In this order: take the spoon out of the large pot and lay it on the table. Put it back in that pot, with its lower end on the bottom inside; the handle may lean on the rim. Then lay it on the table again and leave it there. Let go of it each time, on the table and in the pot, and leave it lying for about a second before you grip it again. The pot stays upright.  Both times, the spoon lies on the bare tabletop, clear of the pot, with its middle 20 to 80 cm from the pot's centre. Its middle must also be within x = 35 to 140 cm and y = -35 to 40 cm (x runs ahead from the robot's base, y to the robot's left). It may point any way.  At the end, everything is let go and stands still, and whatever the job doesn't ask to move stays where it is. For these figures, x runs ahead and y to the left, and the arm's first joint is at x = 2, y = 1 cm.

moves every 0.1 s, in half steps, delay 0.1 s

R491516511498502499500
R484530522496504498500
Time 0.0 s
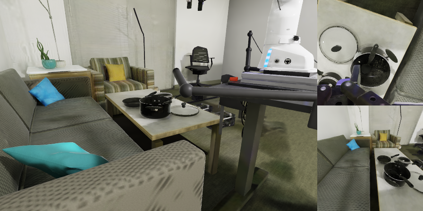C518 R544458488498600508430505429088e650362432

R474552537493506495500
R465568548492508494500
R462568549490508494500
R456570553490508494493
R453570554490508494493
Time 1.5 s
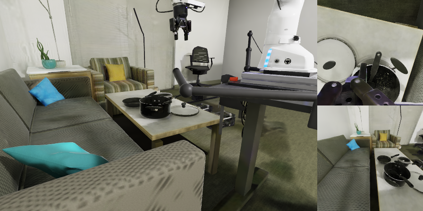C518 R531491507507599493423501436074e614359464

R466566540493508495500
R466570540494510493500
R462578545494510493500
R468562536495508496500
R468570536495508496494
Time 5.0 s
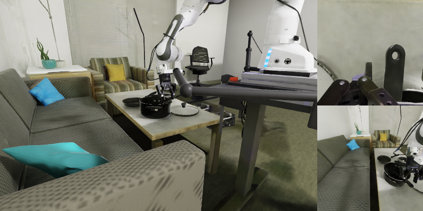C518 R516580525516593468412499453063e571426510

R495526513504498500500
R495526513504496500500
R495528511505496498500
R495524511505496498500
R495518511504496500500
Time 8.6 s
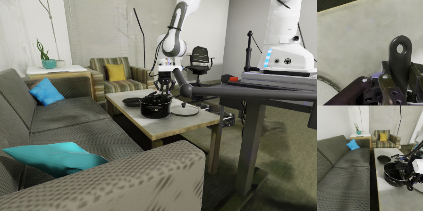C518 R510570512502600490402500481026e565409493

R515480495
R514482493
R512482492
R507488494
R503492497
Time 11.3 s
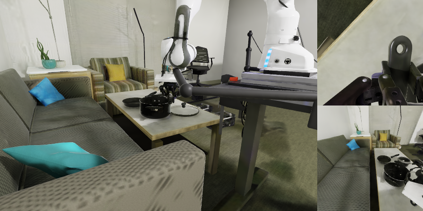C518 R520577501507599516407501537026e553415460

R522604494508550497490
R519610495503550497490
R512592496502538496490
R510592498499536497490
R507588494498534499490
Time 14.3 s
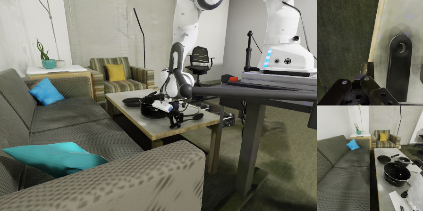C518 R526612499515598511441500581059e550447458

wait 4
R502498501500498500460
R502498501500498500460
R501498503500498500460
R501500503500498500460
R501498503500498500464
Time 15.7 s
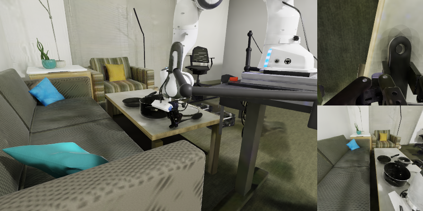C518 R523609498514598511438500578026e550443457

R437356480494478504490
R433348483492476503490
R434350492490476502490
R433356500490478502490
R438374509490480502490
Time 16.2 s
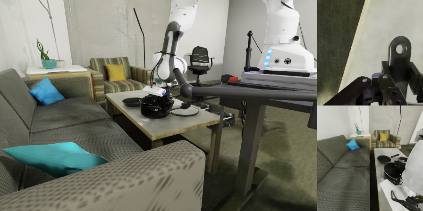C518 R506587497506599510427498568026e550427456

R441388512488482502490
R466424510492488499490
R489454506494492498490
R505478504497496497490
R512492498
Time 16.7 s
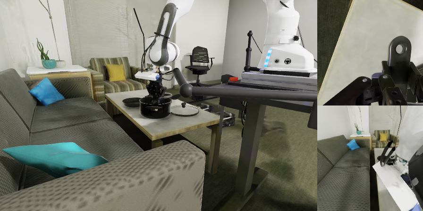C518 R497574499503600507422498563026e552417458

R514494497
R510494498
R507492499
R503492499
R503490499
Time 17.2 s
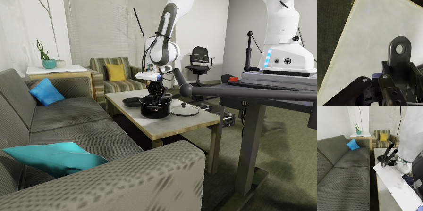C518 R498574499505600507421499561026e552417458

R501492498
R500496496
R500500496
R500502496
hold
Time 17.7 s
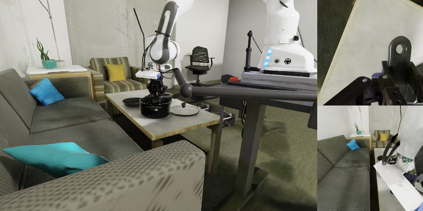C518 R499572499505600506421500562026e553415459

hold
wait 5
R476482510497496503490
R454464517494492504490
R419440533488486508490
R393424544483482510490
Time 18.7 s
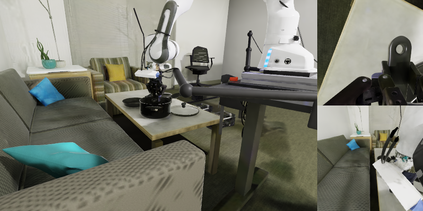C518 R496570499504600506421499561026e553415460

R389436553479482513490
R397454561477484514490
R407476561478486512490
R435496542483488510490
R443524543483492510490
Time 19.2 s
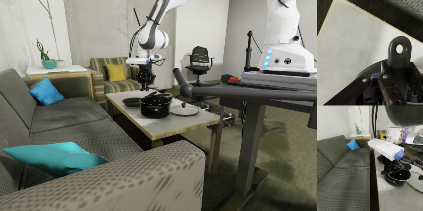C518 R478557511496600493417500556026e556414474

R446550547482494512490
R442566556477496514490
R451560545481496514490
R464574544481500514490
R475584535481504514490
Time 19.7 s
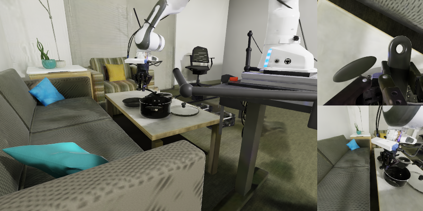C518 R473562520491598485417501556026e557422485

R480590526480506516490
R483582521483506515490
R484576517486506514490
R485566511490506513490
R482558506491504511490
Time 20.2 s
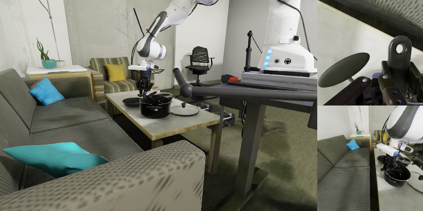C518 R474574526485596477420502560026e559434493

R484550502494504510490
R484544502494502510490
R485536500496500509490
R485534500496500509490
R487534499496502509490
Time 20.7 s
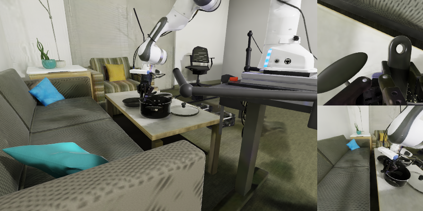C518 R474580527482595474422502563026e560440496

R487536499496502509490
R489534500496502509490
R487528499499500508490
R487524499499500508490
R486520498500498506490
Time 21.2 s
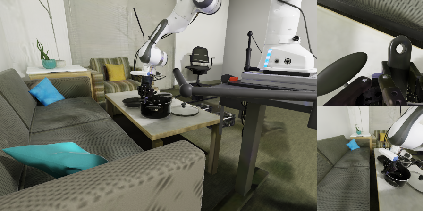C518 R475582528481594473423503564026e561443497

R486518498501498507490
R486518496500498506490
R490518498
R492514499500500504533
R494510500501500503534
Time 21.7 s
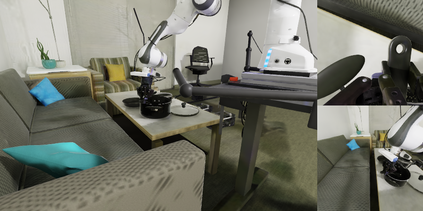C518 R473584527478594472423501564026e561445496

R496502500502500501534
R498498499502500501525
R500496500501500498515
R503498499501500498507
R504498500
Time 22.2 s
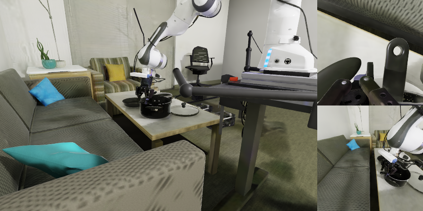C518 R472585527477593473423500564059e561446496

R506498500
R506498500
R506500500
R506498500
R505498498
R505498498
R503498497
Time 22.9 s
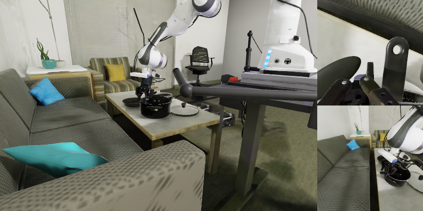C518 R472585528478594473423500563059e561446496

R505498498
R505498498
R503498497
R503496499
R501496498
R501496498
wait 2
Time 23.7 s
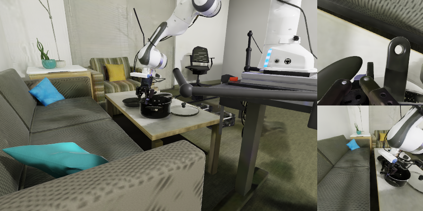C518 R473584527478594473423500564059e560446496

hold
hold
hold
hold
R500500500500500500460
R499500502500500500460
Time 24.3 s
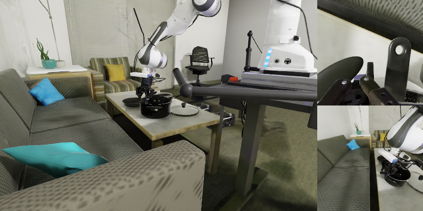C518 R473584527478594473423500564058e560445496

R499500502500500500460
R499502502500500500460
R499502502500500500464
R499500502500500500473
R501478492503496497476
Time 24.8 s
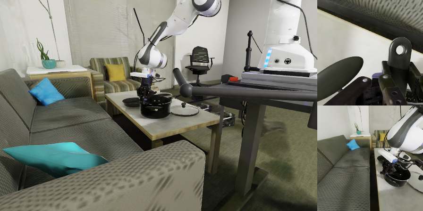C518 R473584527478594473423500564025e560444495

R502454484507492494476
R505420463515486489476
R508394445522484483490
R519390430527484481490
R528398423530486480490
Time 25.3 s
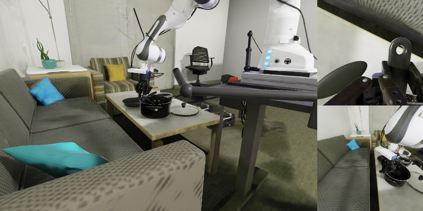C518 R472575523484596478419500559025e558436491

R532432444523490486490
R532462470515496491490
R528486496508498497490
R522500514
R513502516
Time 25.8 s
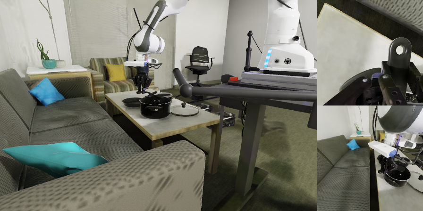C518 R475564513493599487417502556025e555421479

R503502508
hold
R493496495
R494496493
R495498496
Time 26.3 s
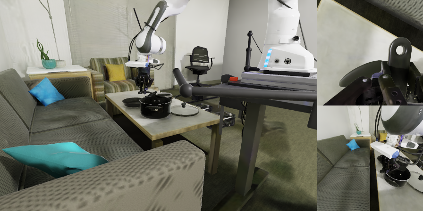C518 R476565515493599489417500555025e555421480

hold
hold
hold
hold
hold
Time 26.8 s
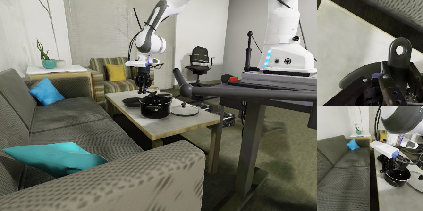C518 R475564515492599488417500555025e555420480

hold
hold
R514492476509498495490
R528482453518498488490
R549486436524500484490
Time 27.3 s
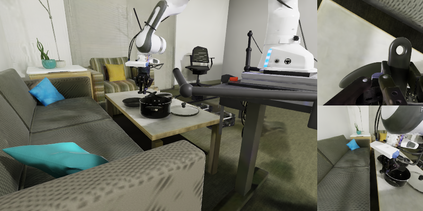C518 R476565514493599489416500554025e555420478

R563490427527504481490
R574494427528508484490
R582508443526512485490
R589518459522514488490
R588526470520516489490
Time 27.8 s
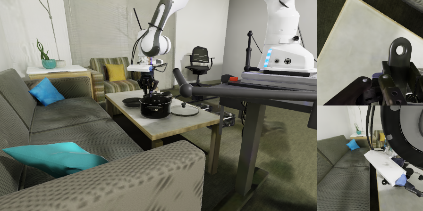C518 R486566499503600502416501554025e553415463

R586534482516518492490
R579542487516518494490
R574548490513520495490
R548536499512516496490
R543546501510516498490
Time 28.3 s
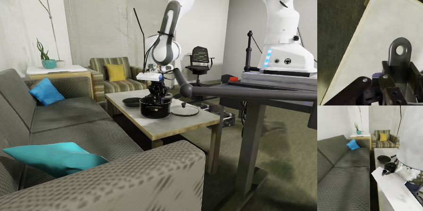C518 R503574493509599508420502560025e553415455

R540554502509518499490
R547566502509520499490
R533554503508518501490
R533562505508518501490
R532568507507520503490
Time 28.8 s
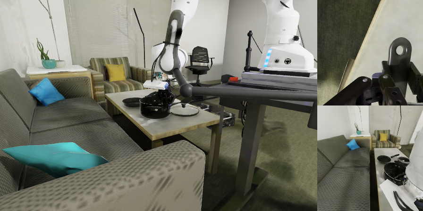C518 R513583492513599511424503565025e551421453

R536578508506522502490
R522564509506518502490
R519572517504518502490
R512576522503520503490
R511580526503522503490
